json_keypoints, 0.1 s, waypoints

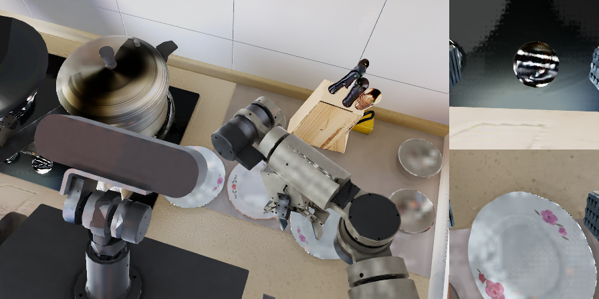R 316 -225 95, -34 -43 -84, 14 86 -49, 76. L 320 447 83, 28 -1 -96, 3 -100 2, 76. Camera 17 -146 999, 43 14 -89, 30 -95 0
{"right": {"points": [356.2, -173.7, 195.5, 309.0, -266.0, 118.4, 322.3, -183.9, 71.3]}, "left": {"points": [286.9, 448.1, 198.6, 321.9, 398.9, 84.5, 318.8, 494.5, 82.3]}}

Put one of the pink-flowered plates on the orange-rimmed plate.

{"right": {"points": [342.3, -153.8, 193.8, 319.0, -224.4, 96.7, 317.0, -181.5, 77.4]}}
